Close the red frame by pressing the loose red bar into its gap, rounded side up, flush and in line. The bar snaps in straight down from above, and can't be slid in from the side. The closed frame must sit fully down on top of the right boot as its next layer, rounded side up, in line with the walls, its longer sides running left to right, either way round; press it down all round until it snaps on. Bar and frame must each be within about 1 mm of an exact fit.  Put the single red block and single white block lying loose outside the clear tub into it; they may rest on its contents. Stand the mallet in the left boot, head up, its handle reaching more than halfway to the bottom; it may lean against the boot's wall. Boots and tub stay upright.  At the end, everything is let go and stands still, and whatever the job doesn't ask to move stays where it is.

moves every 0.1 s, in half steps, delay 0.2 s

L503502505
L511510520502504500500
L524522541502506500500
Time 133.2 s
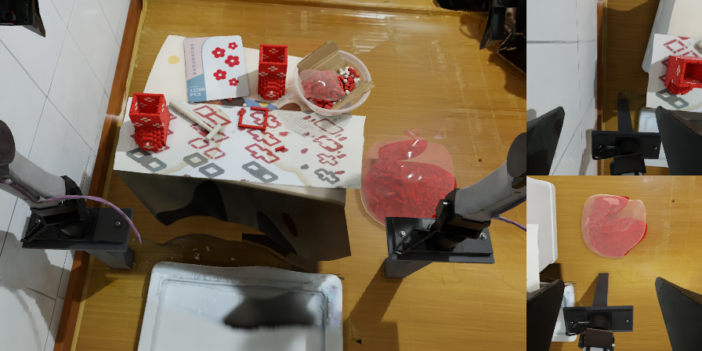C566 R612642383502588548600499498087 L388641386498587550600502501087

L542536564504510501500
L560550579504512503500
L581564587504514503500
L600576590504514503500
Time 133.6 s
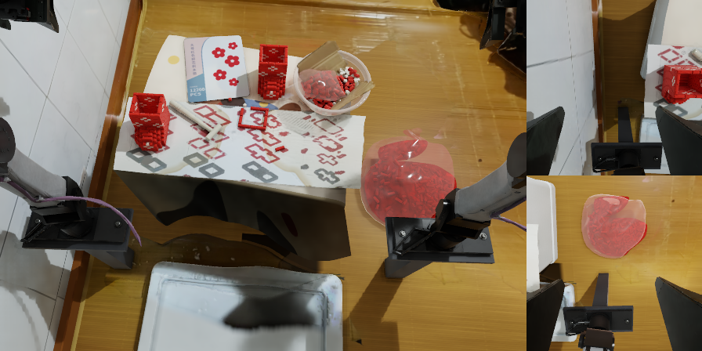C566 R612642383502588548600499498087 L395647396502585552600502493087

L621586586504514501500
L642596573504514501500
L659606556506516499500
L672612536506516499500
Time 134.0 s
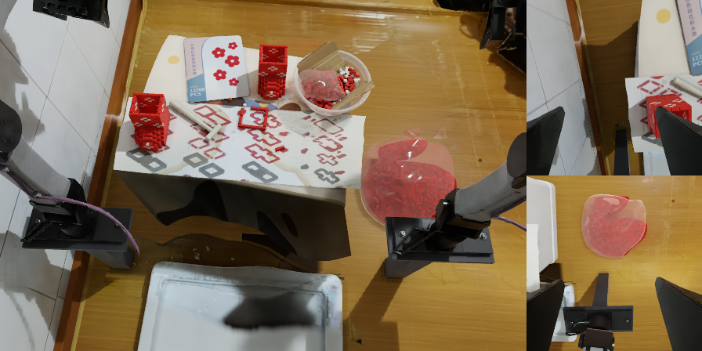C566 R612642383502588548600499498087 L413658411508583555598504481087

L677616512507516497500
L676616490507514497500
L670614468507514497500
L656608452507512495500
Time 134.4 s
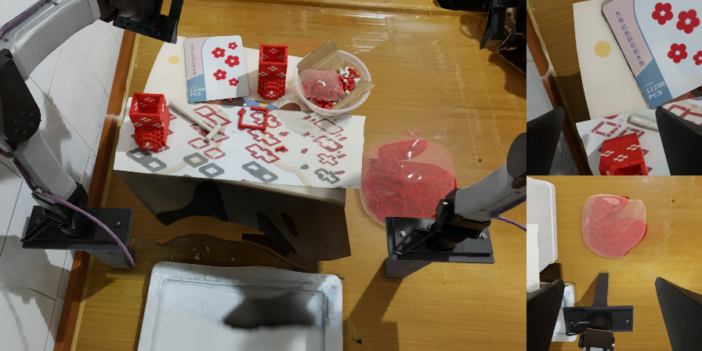C566 R612642383502588548600499498087 L449680416520578559593503464087

L640600439507510495500
L617590431505508495500
L597578433505506495500
L575564442505504495500
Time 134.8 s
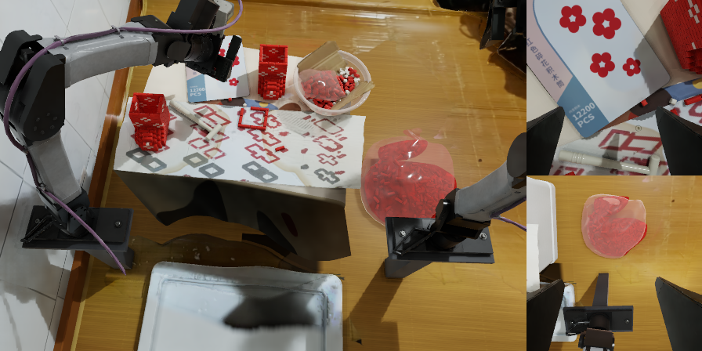C566 R612642383502588548600499498087 L474695408529575559588502453087

L552550454503500496500
L529532473
L512516490
L502504502502494498500
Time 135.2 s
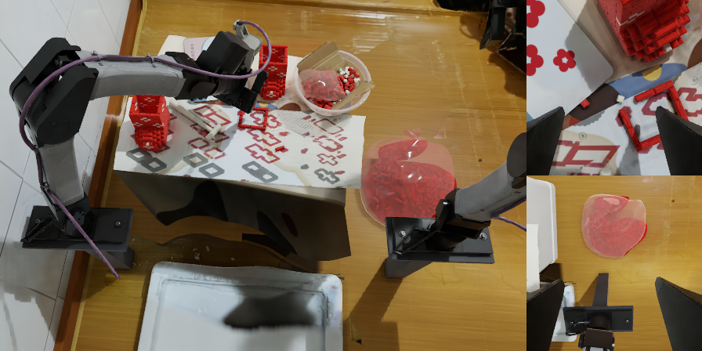C566 R612642383502588548600499498087 L487705397535573558585501448087

L499502506
L499502504
L499502504
L501502504
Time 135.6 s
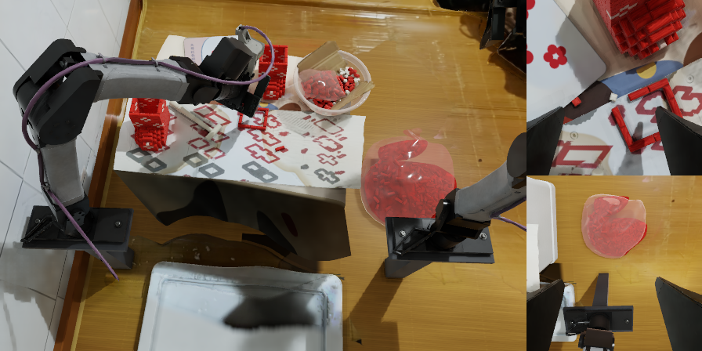C566 R612642383502588548600499498087 L488706396535573559586500448087

hold
hold
hold
hold
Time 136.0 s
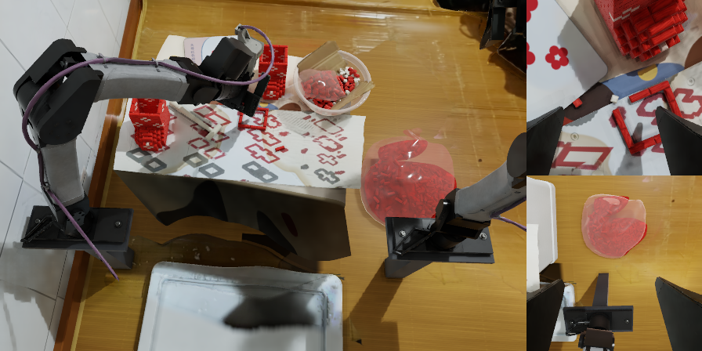C566 R612642383502588548600499498087 L488706396534572560586501450087

hold
hold
L506508503500502500460
L511514508500502500460
L511518508500502500460
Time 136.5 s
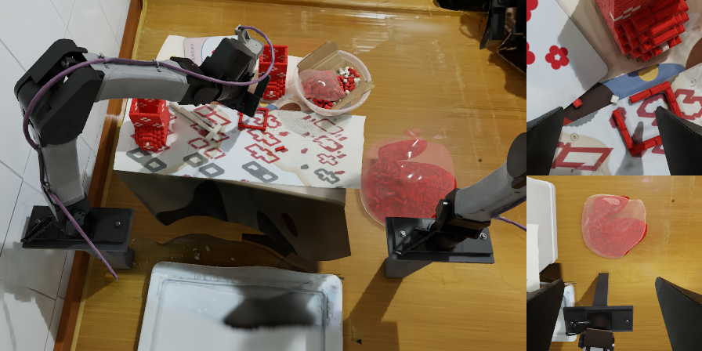C566 R612642383502588548600499498087 L488707397534572560587501450078

L511514506500502500468
L511506508502502498476
L511506506502502498492
L509504506
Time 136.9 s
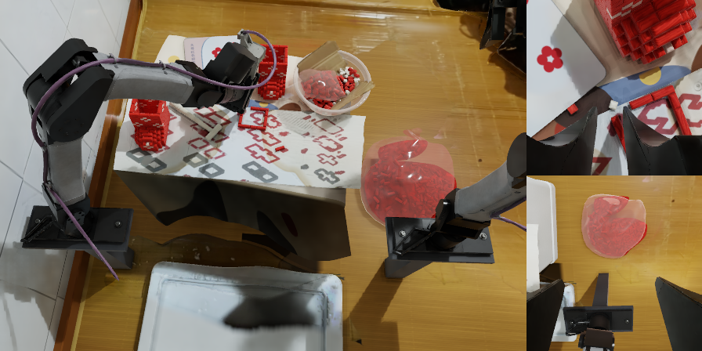C566 R612642383502588548600499498087 L489711397534573560587501450020

L506506503
L504506503
L504504503
hold
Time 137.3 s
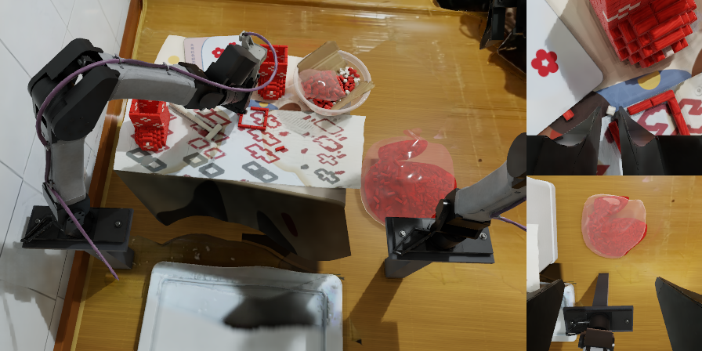C566 R612642383502588548600499498087 L490712398534572560586501450016

hold
hold
hold
hold
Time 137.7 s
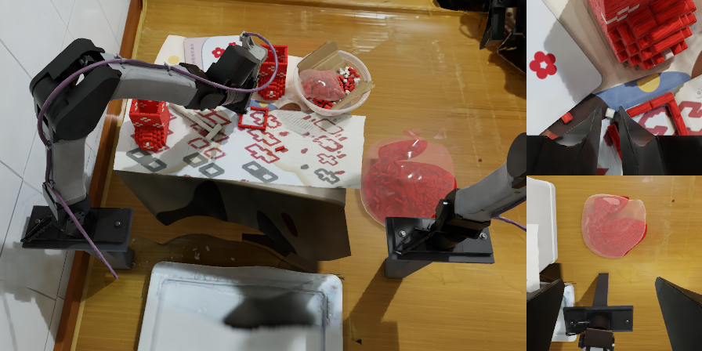C566 R612642383502588548600499498087 L490713398534572560586501450016

L500500500500500500484
L500500500500500500484
L500500500500500500493
L500500500500500500493
L500500500500500500493
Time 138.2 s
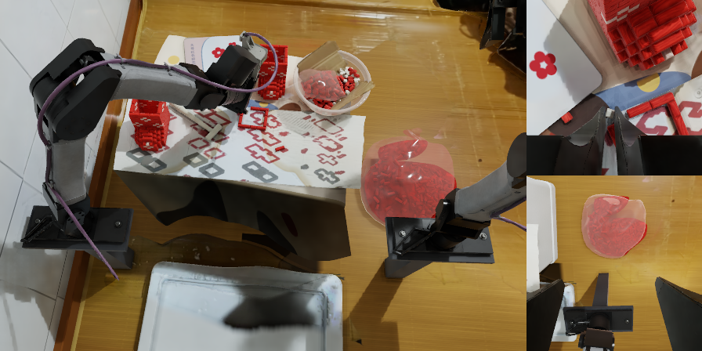C566 R612642383502588548600499498087 L490713398534572560586501450008

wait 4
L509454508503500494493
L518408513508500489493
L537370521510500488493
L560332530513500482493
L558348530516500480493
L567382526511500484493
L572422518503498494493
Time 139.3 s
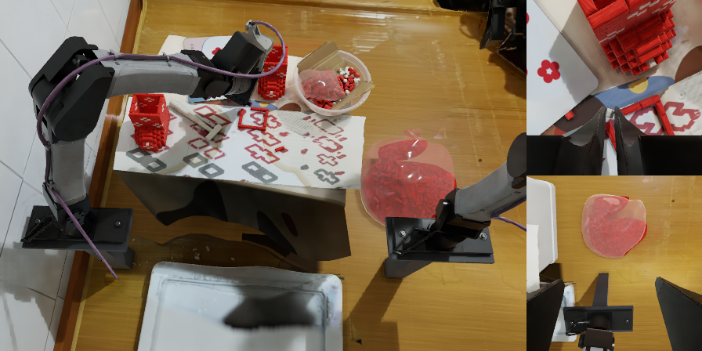C566 R612642383502588548600499498087 L494703399534573559586501449008

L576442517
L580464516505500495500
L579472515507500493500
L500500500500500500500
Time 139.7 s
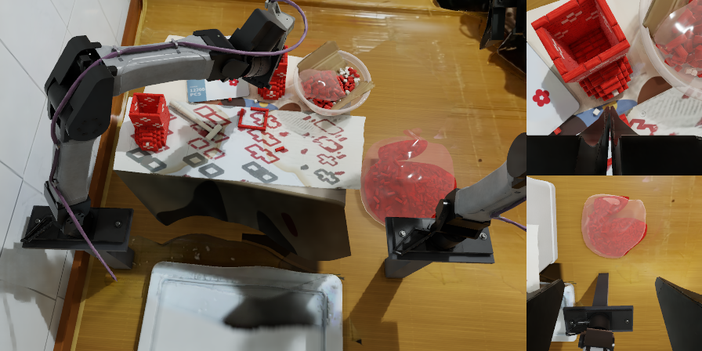C566 R612642383502588548600499498087 L505693401537571560585501447000

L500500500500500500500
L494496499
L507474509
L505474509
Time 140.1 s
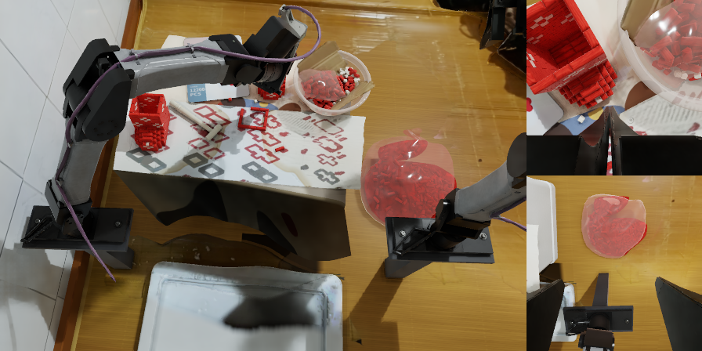C566 R612642383502588548600499498087 L509696400536572559584502446000

L493454505503502492516
L482436501506504491516
L476444498501516494512
L470456497498526500500
L472478497495538503500
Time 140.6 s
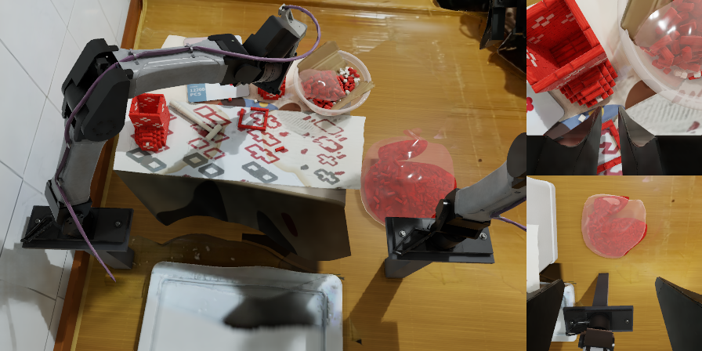C566 R612642383502588548600499498087 L509694400538572559583502444016

L471500493492544509500
L474510487490550510500
L478510488488552508500
L482516489488552508500
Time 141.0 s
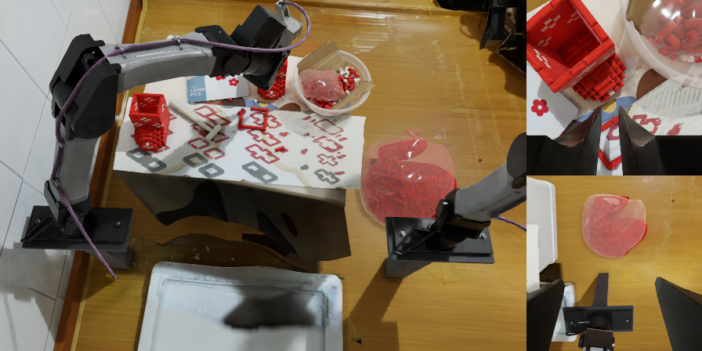C566 R612642383502588548600499498087 L505695401542575551575503433016

L485520491489550506500
L493518493491542505500
L497520495493532503500
L500516498494524499500
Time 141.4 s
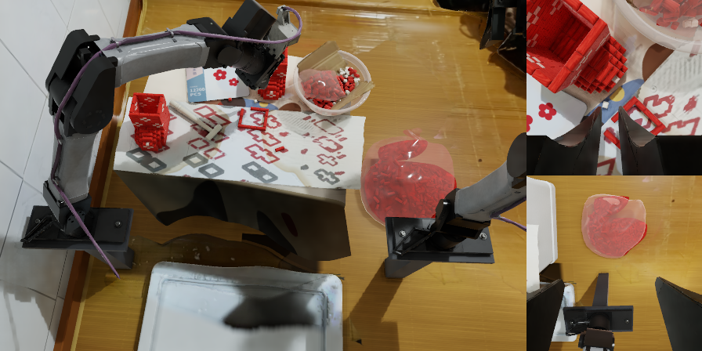C566 R612642383502588548600499498087 L501698400548580537558503419016

L500510502496520497500
L497510504496516497500
L495514503496514499500
L495518503494514499500
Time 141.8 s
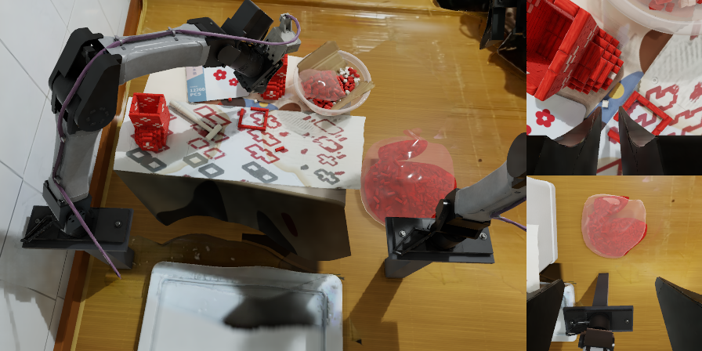C566 R612642383502588548600499498087 L501701399550581530549502413016

L495516503494512499500
L497508504496510497500
L500502502496506497500
L500498500496504497500
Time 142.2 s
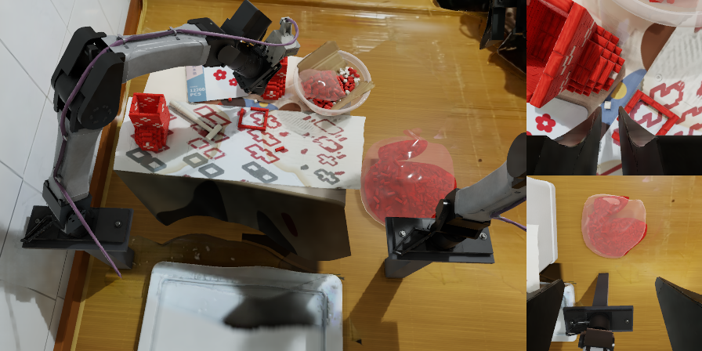C566 R612642383502588548600499498087 L500703400550582526544501410016

hold
L497510504
L495518507
L493522507
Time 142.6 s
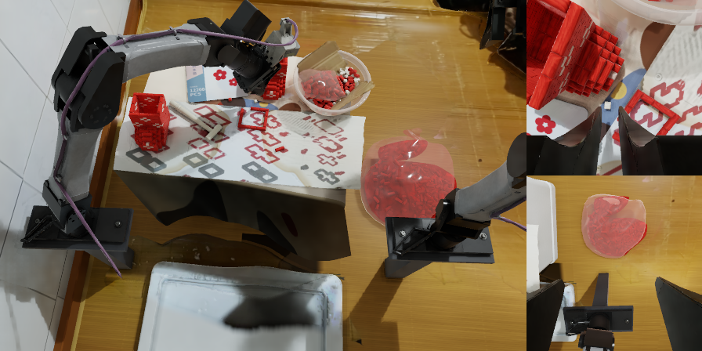C566 R612642383502588548600499498087 L500704399551582525543501410016

L493526503
L492530499
L490534496
L489532496
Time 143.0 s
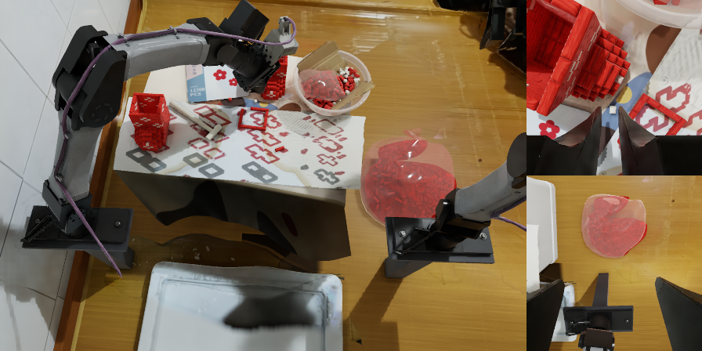C566 R612642383502588548600499498087 L500705401553581525543501410016

L490530496
L493528495
L493524495
L491522492
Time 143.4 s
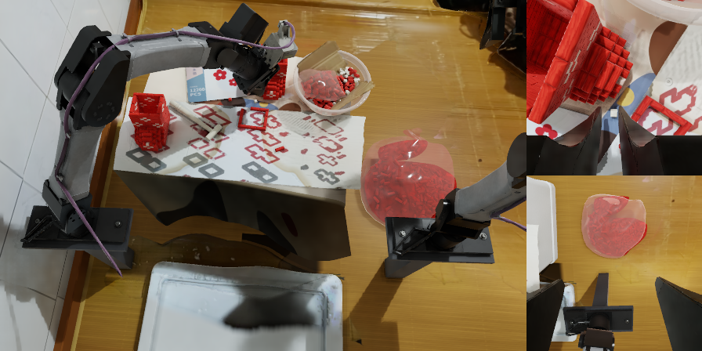C566 R612642383502588548600499498087 L500708402553581525542501409016

L493518495
L493514495
L493514495
L493514495
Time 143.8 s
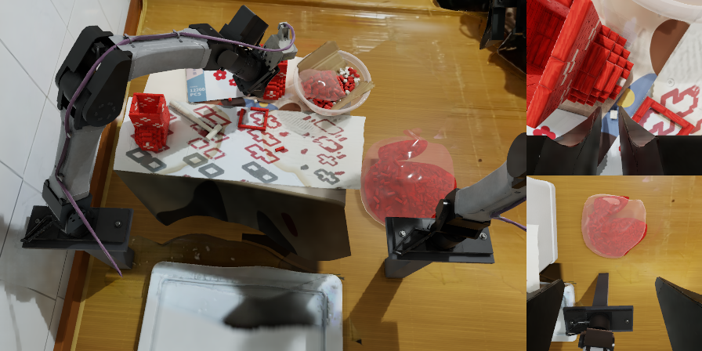C566 R612642383502588548600499498087 L500709401552582525542500409016

L494512497
L496506497
hold
hold
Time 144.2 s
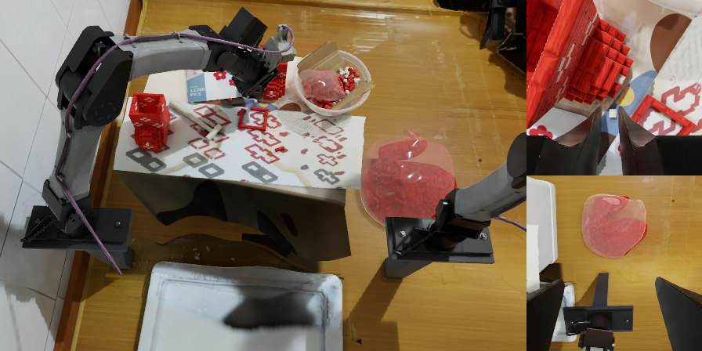C566 R612642383502588548600499498087 L499710401552582524542500409016

hold
hold
L498504498
L496510497
L495512495
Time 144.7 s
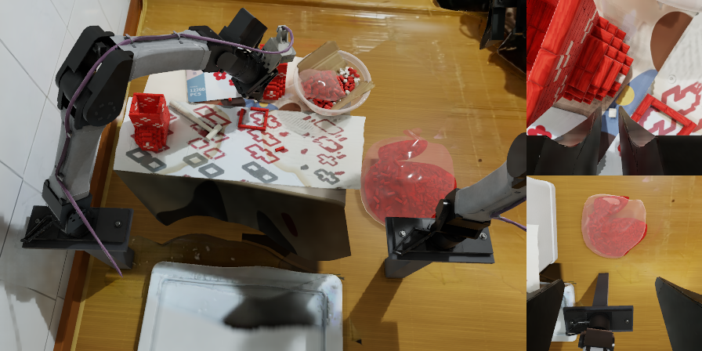C566 R612642383502588548600499498087 L499711401552582524542499409016

L495510495
L495510493
L497504495
hold
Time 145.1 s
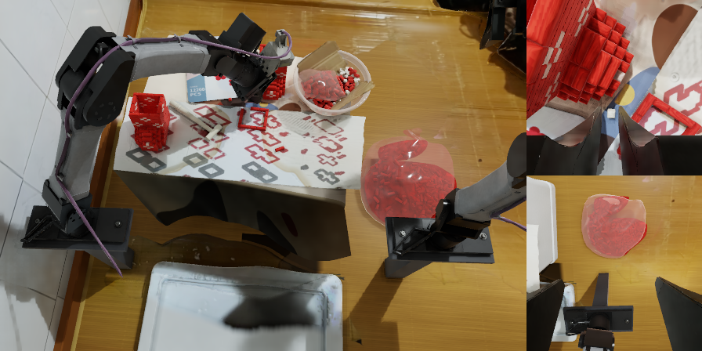C566 R612642383502588548600499498087 L498713400552582523542499409016

L500494498
L500494498
L500494498
L500494498
L500494498
L500494498
L500494500
L500494500
L500494500
L500496500
L500496500
L500496500
L500494500
L500496500
L500496500
L500496500
L500496500
L502496500
L502496500
L502496500
L502496500
L502496502
L502496502
L502496502502500498484
L502496502502500498484
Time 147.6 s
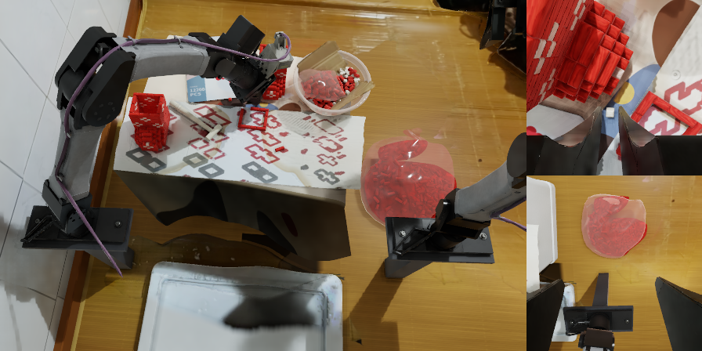C566 R612642383502588548600499498087 L498714400552582523542499409016

L502498500502500498494
L502500502500500500494
L502502502500500500494
hold
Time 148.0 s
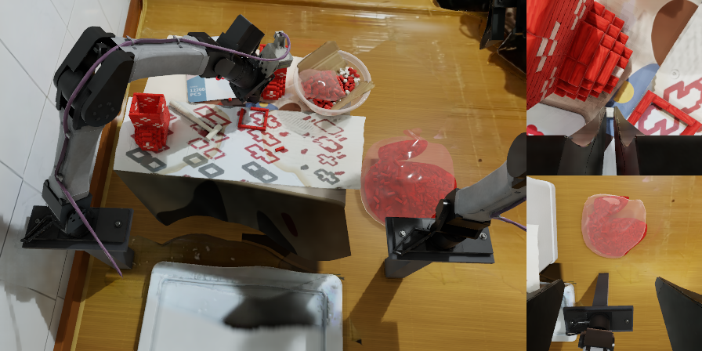C566 R612642383502588548600499498087 L497714399552582524542499409007

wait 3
L509462510505500495494
L516424515510500491494
L527384519510500488494
L542350527513500484494
L559368524514500480494
L571408514512500478494
L579450501508500479494
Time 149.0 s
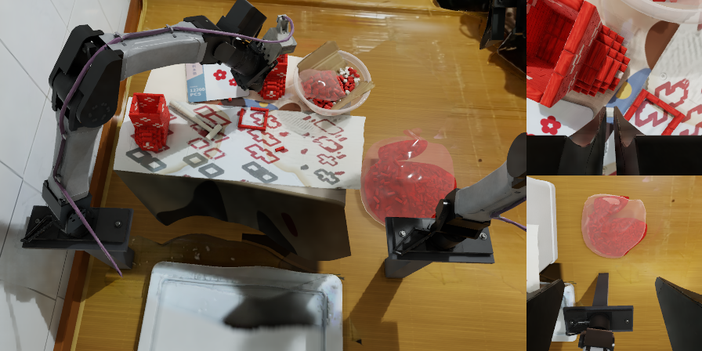C566 R612642383502588548600499498087 L502697403556578527542501409007

L589470501506500479494
L590482509506498479494
L589504513503498482494
L587516513501496484494
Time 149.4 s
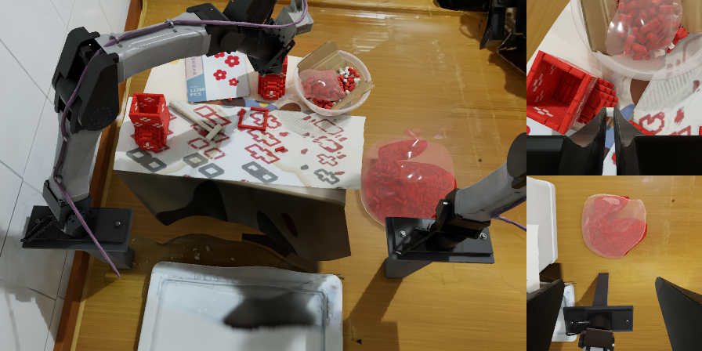C566 R612642383502588548600499498087 L515686404567568532541502409007

L585516513503496484494
L587514513503496482494
L591512515505496481494
L589514515505496483494
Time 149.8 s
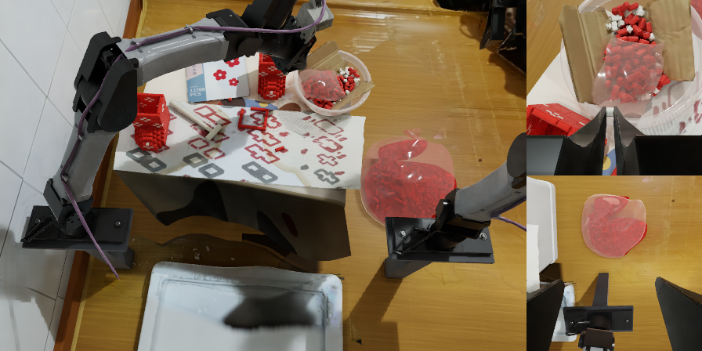C566 R612642383502588548600499498087 L527686405573560533541501409007

L587526515505496481494
L585530514506496479494
L577534513505496481494
L549536508502496490494
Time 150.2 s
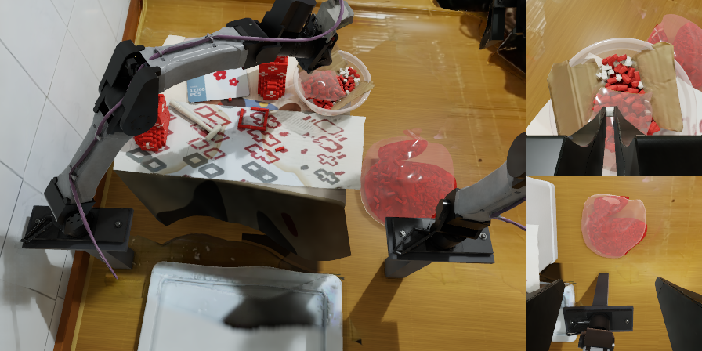C566 R612642383502588548600499498087 L541684407580547536541501409007

L537542506499496492494
L533542508502496490494
L533546508502496490494
L528556503499498496494
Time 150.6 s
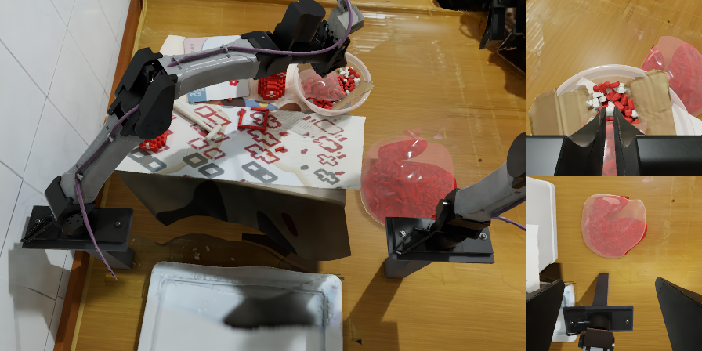C566 R612642383502588548600499498087 L550686408584539538541501409007

L522562500498498498494
L516554501
L510550500
L506556499495498503494
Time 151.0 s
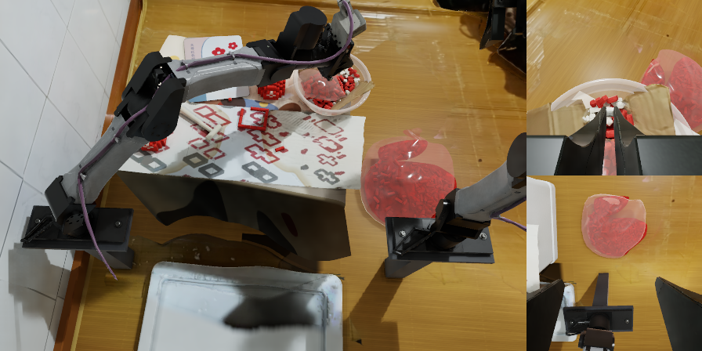C566 R612642383502588548600499498087 L553688409586532539541501409007

L506564499495498503494
L506574499495498505494
L503582496493498507494
L501582494492498509494
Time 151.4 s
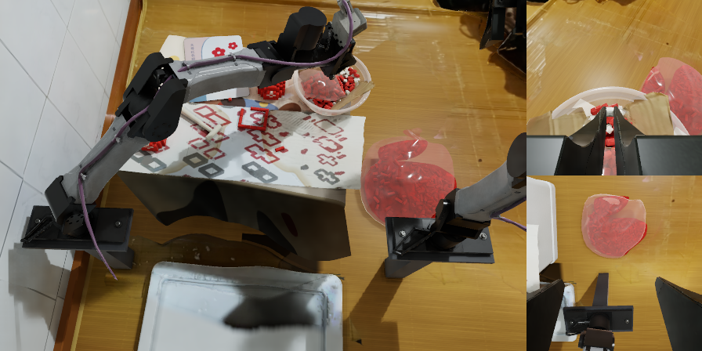C566 R612642383502588548600499498087 L555686410587528540541501409007

L499576494492498511494
L501570494492498509494
L501566496492498509494
L501566496492498509494
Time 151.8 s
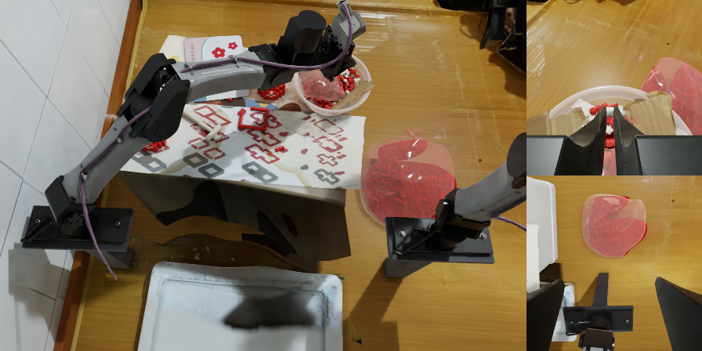C566 R612642383502588548600499498087 L555688410587528540541501409007

L501566496492498509494
L499554496493498507494
L499530496
L498508500
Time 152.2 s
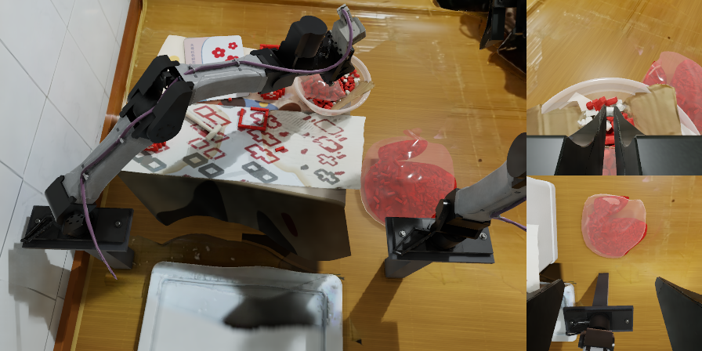C566 R612642383502588548600499498087 L555694409586531540542501409006

hold
hold
L500500500500500500520
L500498500502500500520
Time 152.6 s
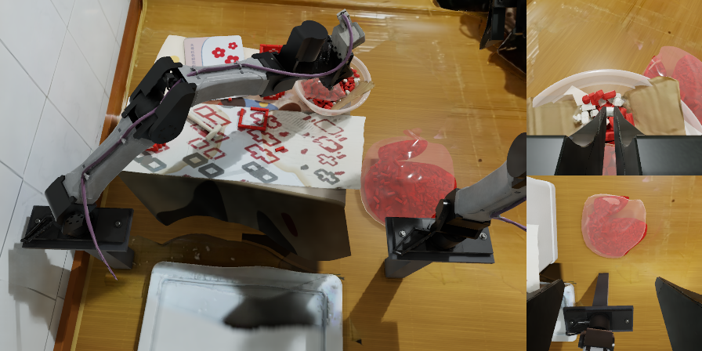C566 R612642383502588548600499498087 L555697409586533540542500409006

L500500500502500500516
hold
hold
hold
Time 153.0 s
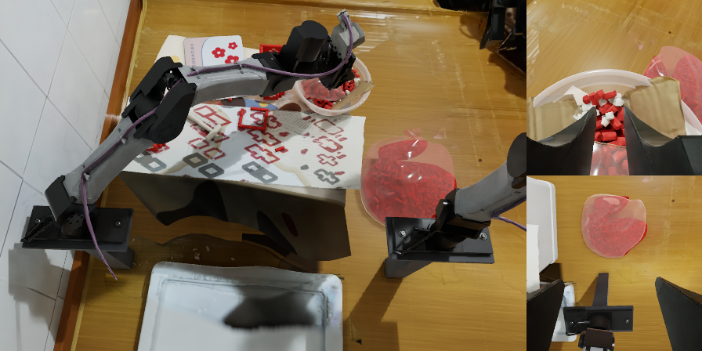C566 R612642383502588548600499498087 L555697409585533540543500410025

hold
L502464500503502496500
L506432503505500493500
L504390501505502497500
L506346501504502501500
L511342504510502491500
L494362489509504495500
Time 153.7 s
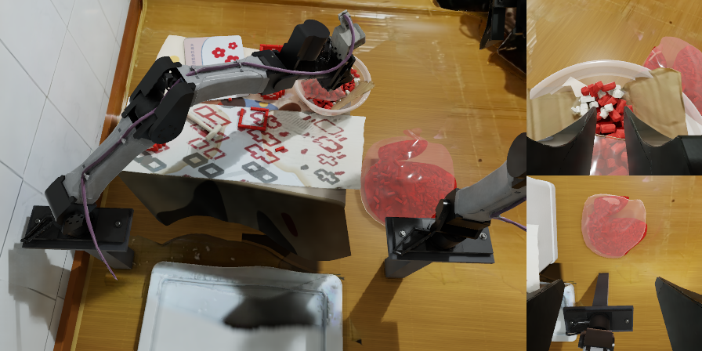C566 R612642383502588548600499498087 L553696408583540539543499410025

L459426465495504515500
L457428464497504516500
L460410463501504506500
L452420457501502508500
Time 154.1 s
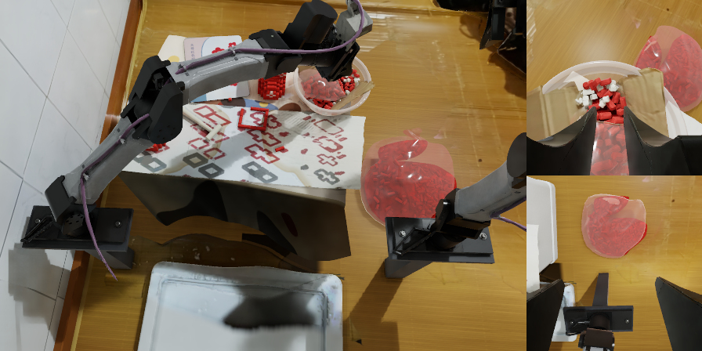C566 R612642383502588548600499498087 L550689405579549536542499409025

L441452451498502514500
L438474449497502516500
L436484446497504518500
L436482448497504516500
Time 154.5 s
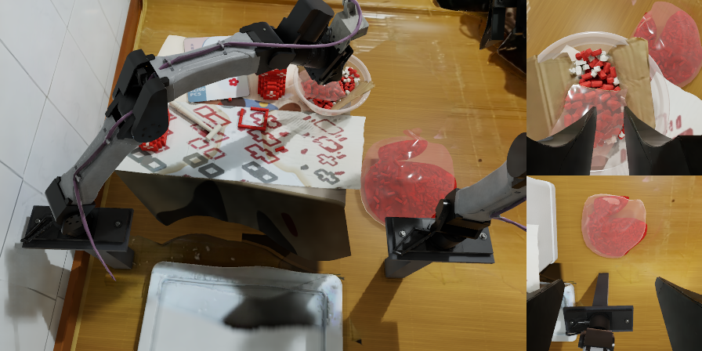C566 R612642383502588548600499498087 L543687398575558533541499409025

L440472447498504512500
L438468447500502510500
L440470447500502510500
L442476446498502512500
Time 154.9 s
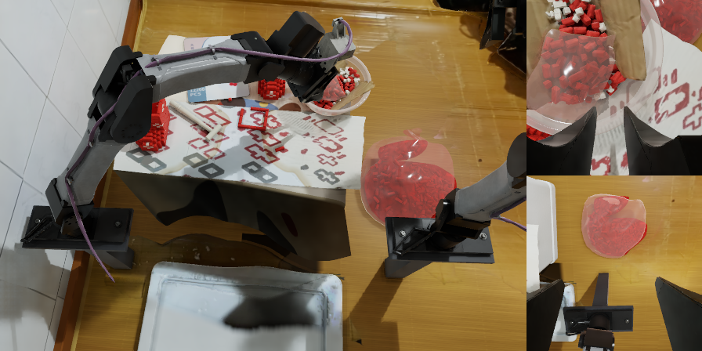C566 R612642383502588548600499498087 L532693389567569528539499408025

L442484446498502514500
L444488448498502512500
L450496451496502513500
L459500456495502515500
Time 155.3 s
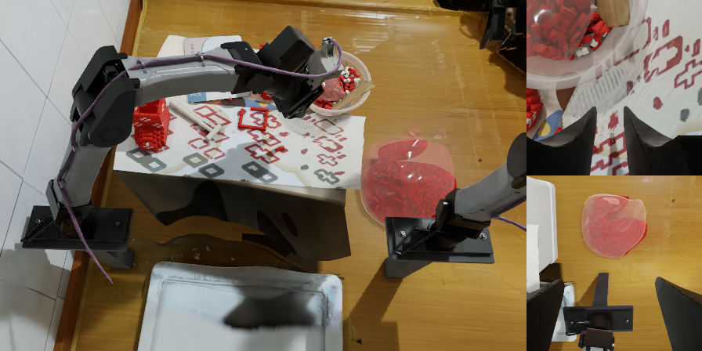C566 R612642383502588548600499498087 L522697379559577524538500407025

L470500464496500513500
L476496472496500510500
L485486483
L490488488500498502500
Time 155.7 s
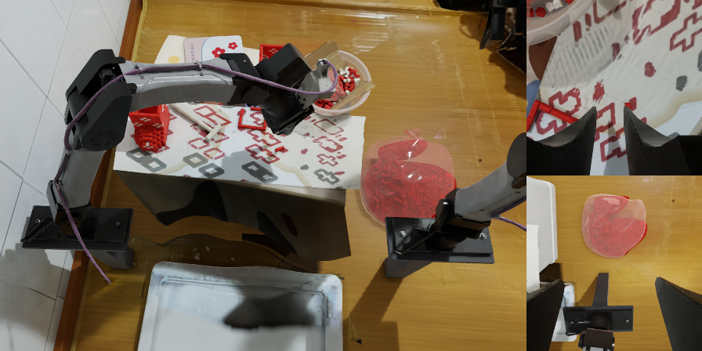C566 R612642383502588548600499498087 L516702371550585519536500407025

L493492491500498502500
L494494489
L493498491
L493502493498498502500
